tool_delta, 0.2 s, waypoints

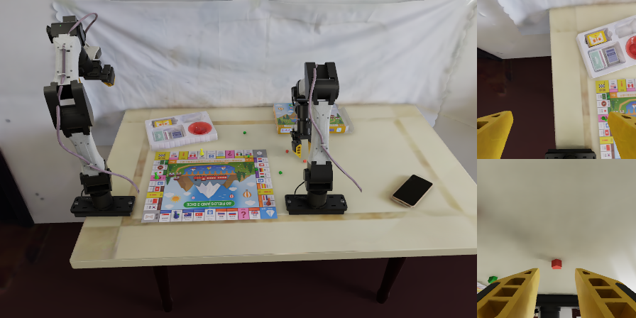R 256 895 1182, 4 91 -41, 99 0 10, 34. L -485 594 1180, 1 87 48, 100 0 -1, 94. Camera 923, 0 61 79, 100 0 0

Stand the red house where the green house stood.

R500499515498498494501 L500500500500500500500
